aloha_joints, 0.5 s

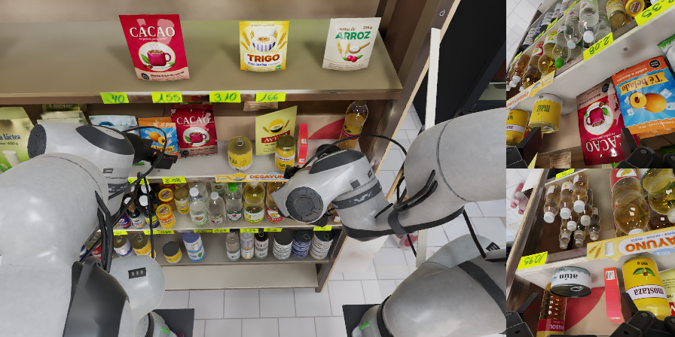R joints 35 -22 2 -166 -85 143 -52, 381 -150 85, 70 -23 -67, 32 95 1, 88. L joints 17 -39 -18 -169 -77 144 -82, 413 255 155, 55 -42 -73, 62 79 1, 87. Camera -197 34 872, 61 -2 -80, -3 -100 0
[0.289, -0.685, -0.313, -2.944, -1.350, 2.518, -1.439, 0.98, 0.603, -0.385, 0.032, -2.901, -1.492, 2.501, -0.910, 1.00]

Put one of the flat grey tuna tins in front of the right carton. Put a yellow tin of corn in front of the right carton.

[0.390, -0.762, -0.207, -2.980, -1.184, 2.405, -1.452, 0.98, 0.616, -0.386, 0.032, -2.903, -1.479, 2.488, -0.926, 1.00]
